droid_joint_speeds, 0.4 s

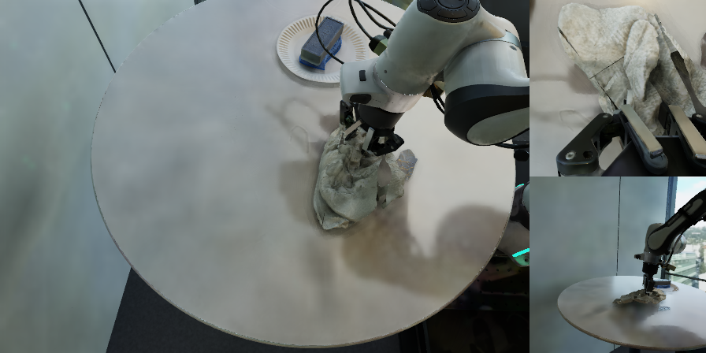R joints 4 -24 -15 -156 -10 139 -51, 403 -71 38, 11 -1 -99, -74 67 -9, 37. Camera 557 347 697, 4 -45 -89, -100 -8 0

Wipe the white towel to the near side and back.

[0.01, 0.00, -0.01, 0.01, -0.01, -0.01, 0.00, 1.00]
